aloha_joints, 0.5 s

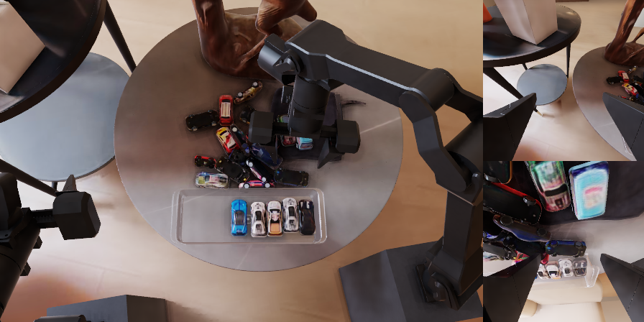R joints 31 119 89 -78 -17 44, 250 -105 54, -39 11 -92, -28 -96 1, 76. L joints -6 30 42 -45 -2 -1, 218 291 219, 83 -7 -56, -8 -100 0, 85. Camera 15 40 748, 34 -6 -94, -17 -99 0
[-0.109, 0.528, 0.731, -0.792, -0.028, -0.015, 0.99, 0.532, 2.068, 1.556, -1.357, -0.295, 0.775, 0.89]

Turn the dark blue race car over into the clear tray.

[-0.109, 0.528, 0.731, -0.792, -0.028, -0.015, 1.00, 0.565, 2.072, 1.428, -1.214, -0.309, 0.797, 0.43]
